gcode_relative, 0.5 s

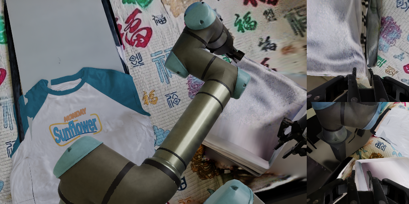R 255 -420 249, -15 47 -87, 84 52 14, 29. L 593 -390 260, -2 -49 -87, 84 46 -28, 29. Camera 91 35 1300, 37 -11 -92, -29 -96 0

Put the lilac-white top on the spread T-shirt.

T1 G91 G1 X-1.2 Y4.1 Z-7.3 A0.0 B0.0 C0.0 S29.5
T2 G91 G1 X0.4 Y-5.0 Z-7.4 A0.0 B0.0 C0.0 S30.1
